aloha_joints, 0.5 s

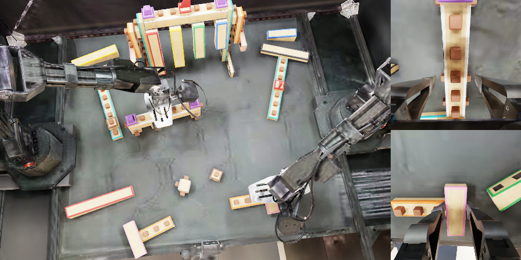R joints 34 10 31 -1 48 -60, -183 -184 33, -1 1 -100, 6 -100 -1, 31. L joints 13 15 21 -1 56 3, 77 110 53, 0 1 -100, -99 -17 0, 63. Camera -273 25 910, 32 -2 -95, -11 -99 -1
[0.235, 0.254, 0.360, -0.013, 0.983, 0.045, 0.99, 0.589, 0.172, 0.546, -0.013, 0.834, -1.047, 0.48]

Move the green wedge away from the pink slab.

[0.167, 0.060, 0.391, -0.004, 1.004, 0.036, 1.00, 0.571, 0.083, 0.522, -0.008, 0.953, -0.877, 0.00]
